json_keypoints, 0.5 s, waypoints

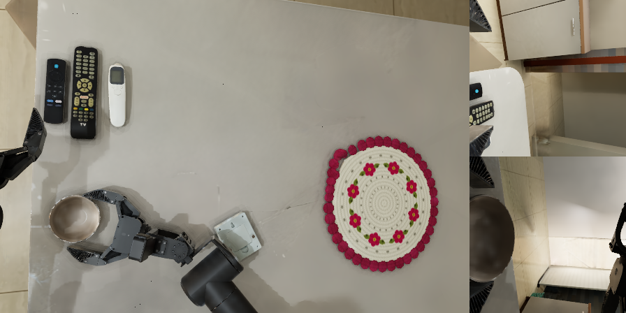R 365 142 28, 26 94 -21, 97 -26 0, 108. L 588 223 176, 95 -14 -29, -15 -99 0, 108. Camera 445 3 853, 6 -27 -96, -2 -96 27
{"right": {"points": [334.2, 28.8, 53.5, 303.2, 158.8, 28.2, 426.8, 125.3, 28.6]}, "left": {"points": [474.4, 240.0, 210.4, 578.4, 159.7, 175.6, 597.5, 286.3, 175.9]}}

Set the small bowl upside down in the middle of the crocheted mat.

{"right": {"points": [336.8, 37.2, 51.8, 313.4, 165.0, 27.4, 420.5, 136.5, 27.4]}}
